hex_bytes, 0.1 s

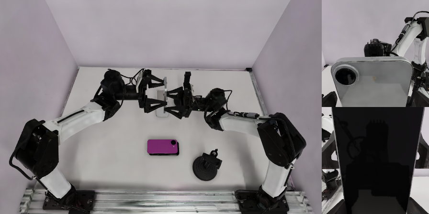R 33 611 428, -99 -14 0, -1 4 100, 71. L 17 555 429, 100 -2 0, 0 -2 -100, 94. Camera 888, 1 84 55, 100 -1 0

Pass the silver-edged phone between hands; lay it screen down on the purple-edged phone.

8007FA80380080080063C7FF8017FC800800800000
